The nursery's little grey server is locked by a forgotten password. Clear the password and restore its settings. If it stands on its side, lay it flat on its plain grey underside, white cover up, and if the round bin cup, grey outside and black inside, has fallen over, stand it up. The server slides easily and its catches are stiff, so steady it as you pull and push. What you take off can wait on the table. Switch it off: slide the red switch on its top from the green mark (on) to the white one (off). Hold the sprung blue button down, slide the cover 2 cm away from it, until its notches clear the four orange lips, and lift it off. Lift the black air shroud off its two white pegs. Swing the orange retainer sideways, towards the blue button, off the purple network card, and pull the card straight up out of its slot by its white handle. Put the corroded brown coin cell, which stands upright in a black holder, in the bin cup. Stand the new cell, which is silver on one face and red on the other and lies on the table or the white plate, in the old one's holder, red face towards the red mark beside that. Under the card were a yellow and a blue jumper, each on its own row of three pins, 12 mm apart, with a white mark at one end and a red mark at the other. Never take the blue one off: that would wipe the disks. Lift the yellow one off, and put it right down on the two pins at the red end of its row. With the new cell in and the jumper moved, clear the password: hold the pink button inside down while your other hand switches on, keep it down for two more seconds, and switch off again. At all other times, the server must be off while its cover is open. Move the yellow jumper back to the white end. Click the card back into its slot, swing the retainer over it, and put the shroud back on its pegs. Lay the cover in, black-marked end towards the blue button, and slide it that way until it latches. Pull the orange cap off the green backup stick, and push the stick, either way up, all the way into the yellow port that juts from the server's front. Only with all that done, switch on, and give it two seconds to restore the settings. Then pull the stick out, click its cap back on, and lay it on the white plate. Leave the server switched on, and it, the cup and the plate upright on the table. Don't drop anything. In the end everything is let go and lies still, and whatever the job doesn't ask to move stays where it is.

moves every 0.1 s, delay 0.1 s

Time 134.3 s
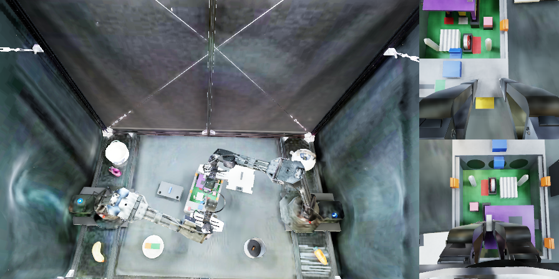C563 R507797336488593464596501472007 L504794301514584553403500526025

R500506499500499499494 L501504501
R501508499 L501505501
R502509499 L501505501
R502507499 L501505501
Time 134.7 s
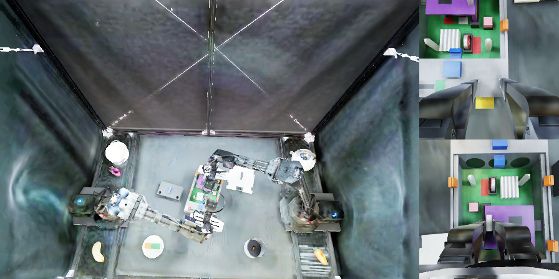C563 R507799336488593464596501471007 L504794301514584553403500526025

R501504499 L501504501
R501504499 L501504501
R501504499 L501505501
R502504499 L501505501
R502504499 L501505502
R502504499 L501505501
R502504499 L501505501
R501503499500499499514 L501504501
R500502500500499499512 L501504501
R499501500501499499508 L501505501
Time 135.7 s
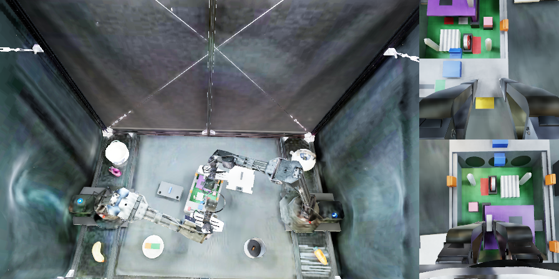C563 R507800336489593464596500471018 L504794301514584553403500526025

R498497500 L501505501
R498486500 L501505501
R498476500 L501504501
R499474501502493501500 L501504501
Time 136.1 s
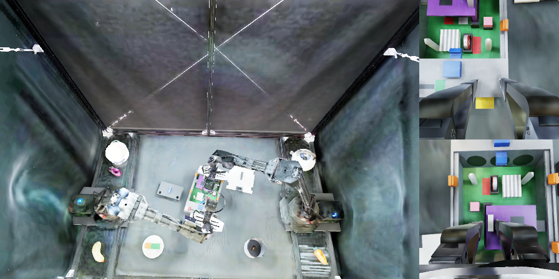C563 R508798335491593464596498472018 L504794301514584553403500526025

R499475502503487503500 L501505501
R500479503505483504500 L501505501
R501483503505481505500 L501505501
R502486503505479504500 L501504501
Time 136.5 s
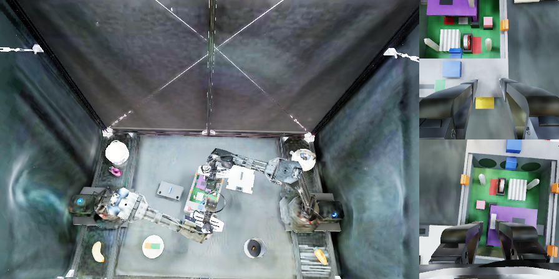C563 R509796336497594465599499489018 L504794301514584553403500526025

R502487503506478504500 L501504501
R502488503506478504500 L501505501
R502489503506478504500 L501505501
R502489503506478504500 L501505502
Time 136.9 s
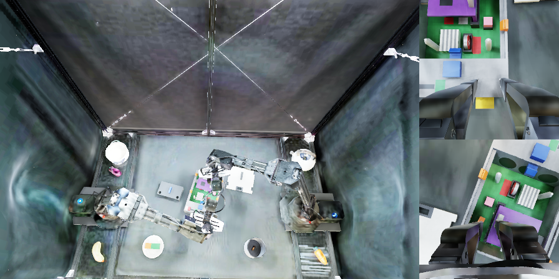C563 R512795336504595470599501517018 L504794301514584553403500526025

R502489504506479504500 L501504501
R502488504506479504500 L501504501
R503488504506478504500 L501505501
R503489503506478504500 L501505501
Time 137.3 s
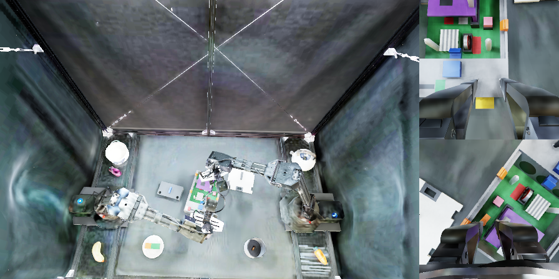C563 R513795337509597476591502542018 L504794301514584553403500526025

R504489502506479503500 L501505501
R505494502505481502500 L501504501
R504497502505484502500 L501504501
R502497502504489502500 L501505501
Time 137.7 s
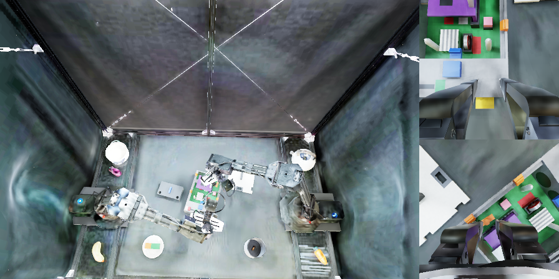C563 R515796338512598483578501562018 L504794301514584553403500526025

R500497502502495502500 L501505501
R499498502501498501500 L501505501
R500499502 L501505501
R500502502501499499500 L501504501
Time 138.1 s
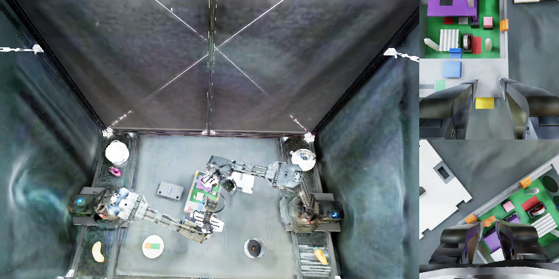C563 R515797338512598484576501565018 L504794301514584553403500526025

R501503502 L501504502
R500502502 L501504501
L501505501
L501505501
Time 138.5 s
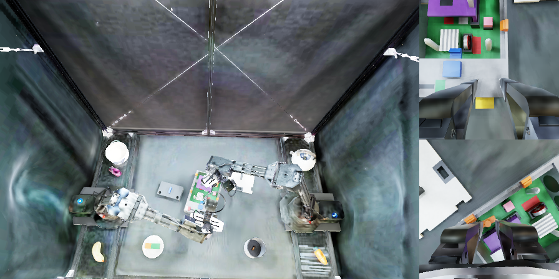C563 R515798338513598484576501565018 L504794301514584553403500526025

L501505501
L501504501
L501504501
L501504501
L501505501
L501504501
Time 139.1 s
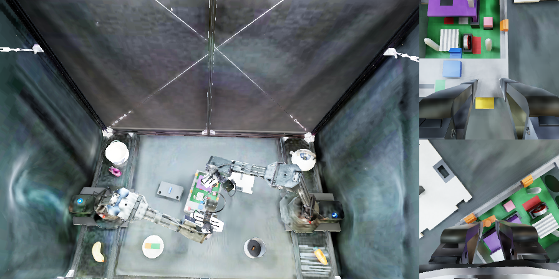C563 R515798338513598485576500566018 L504794301514584553403500526025

R501499500500500500482 L501505501
R500499500500500500482 L501505501
R499499499500500500490 L501505501
R500499500500500500491 L501504501
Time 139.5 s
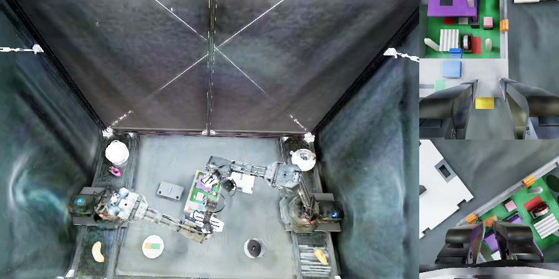C563 R515798338514598485575499566010 L505794301514584553404500526025

R499499499500500500491 L501504502
L501504501
L501504501
L501504501
L501504501
R499499501500508501491 L501505501
R497499501500516501491 L501504501
R496499502500521501491 L501504501
R496499502499522501491 L501504501
R496499502499523501491 L501504501
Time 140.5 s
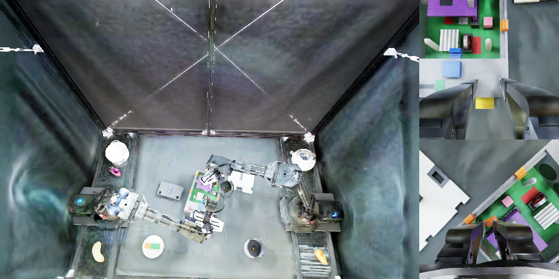C563 R514798339510598483588499548010 L505794301515584553404500526025

R497499502500523501491 L501504501
R498499503500523501491 L501504501
R498499502500523501491 L501504501
R499499503500523501491 L501504501
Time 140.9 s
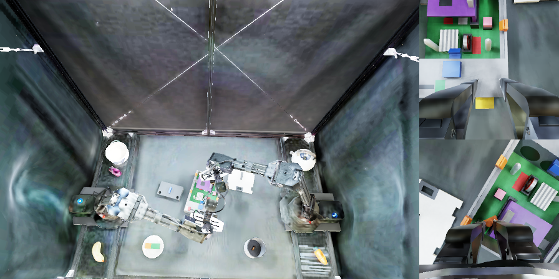C563 R513798340505598480598499521010 L505794301515584553404500526025

R499499503500523501491 L501504501
R499499503500523501491 L501504501
R499499504500523502491 L501504501
R500499504500523502491 L501504501
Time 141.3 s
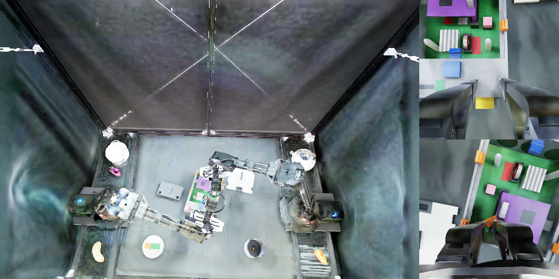C563 R512798341499598480599499489010 L505794301515584553404500526025

R500499504500523502491 L501504501
R500499505500523501491 L501504501
R501499505499523501491 L501505501
R501499505500523501491 L501504501
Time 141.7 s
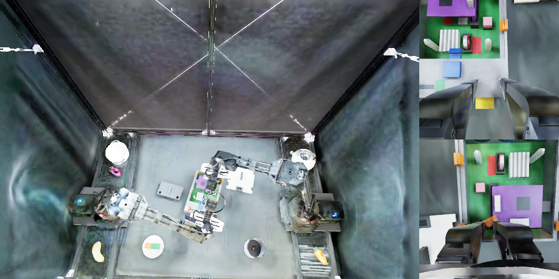C563 R512798342494598481594499465010 L505794301515584553404500526025

R501499506500524502491 L501505501
R502499505500523502491 L501504501
R503499506500523501491 L501504501
R503499506500523501491 L501504501
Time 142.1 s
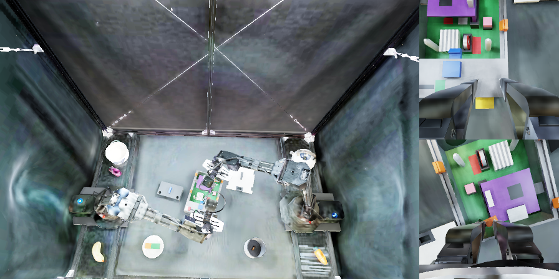C563 R512798344488598484580500440010 L505794301515584553404500526025

R503499506500523501491 L501504501
R503499504500515501491 L501504501
R502499504500508501490 L501504501
R502499504500505501490 L501504501
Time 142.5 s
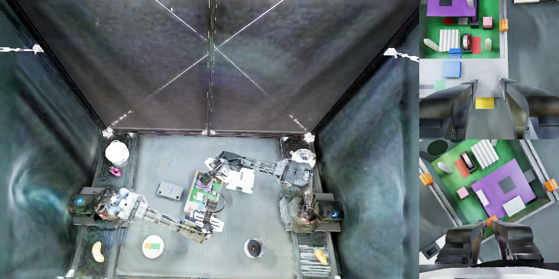C563 R512798344486598486569500428010 L505794301515584553404500526025

R502499504500504501491 L501504502
R503499504500503501491 L501504501
R503499504500503501491 L501504501
R503499504 L501504501
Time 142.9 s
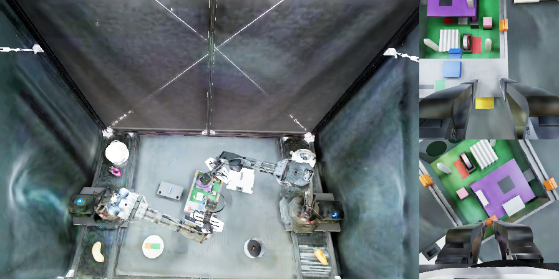C563 R512798344485598486568500426010 L505794301515584553404500526025

R502499504 L501504502
R501499504 L501504501
R502499504 L501504501
R501499503 L501505501
R501499502501501500514 L501504501498499500507
R500499501501501500510 L501505501498499500507
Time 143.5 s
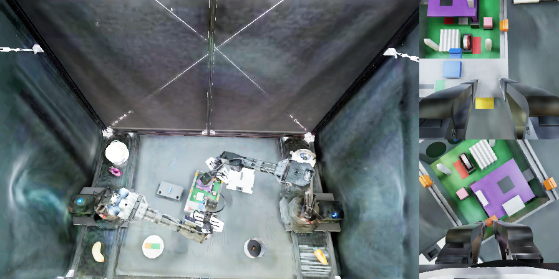C563 R512798344484598486566500425012 L505794301515584553404500527027

R499499499501500500506 L500505501
R498500498 L500504501
R498486498 L500504501
R499472498 L500504501
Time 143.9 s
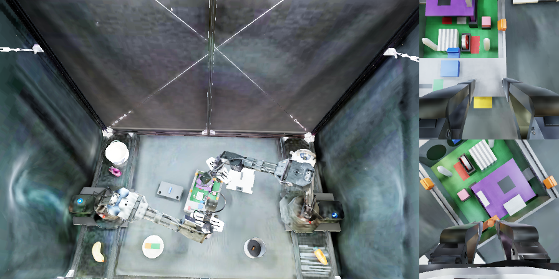C563 R513797344485598486565499424019 L505794301515584553404501527031

R498460498501496501500 L500497500
R496455497501495503500 L501489500
R507467497498489504500 L497478502
R519479499496484505500 L495466505
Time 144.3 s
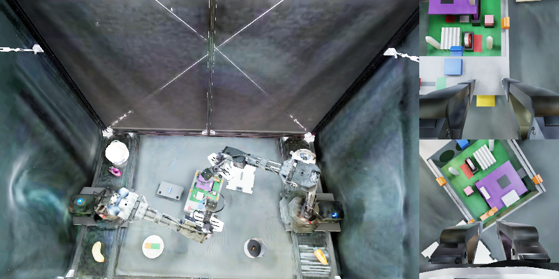C563 R515785345485598485567499426019 L503794301511584552403497526031

R524490501494483505500 L485466511498499497500
R525498499494484504500 L476473518497500496500
R523501496494484503500 L469481521497500497500
R512500493496489502500 L481485516498499497500
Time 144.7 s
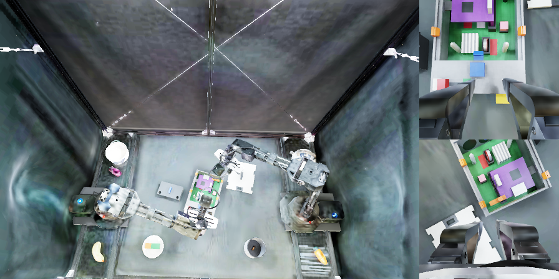C563 R525783349483596476579499439019 L494787305512585551403498526031

R513503494496489502500 L480488516498499497500
R516505494495486503500 L474491517497500498500
R520506496494485504500 L469491520497499497500
R523513498494485503500 L468494522497499497500
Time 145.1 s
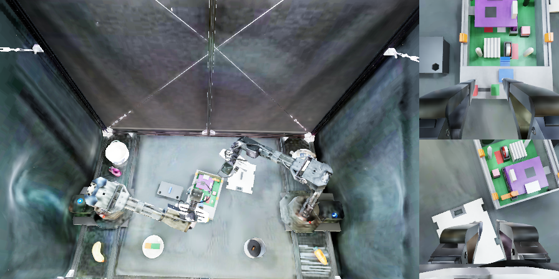C563 R532784350483594469586498449019 L484786310511586549403498525031

R524521498493484503500 L467497521497500498500
R525525497493483503500 L467499521497499498500
R525530496492484502500 L467502521497499498500
R525533496492484502500 L468505520
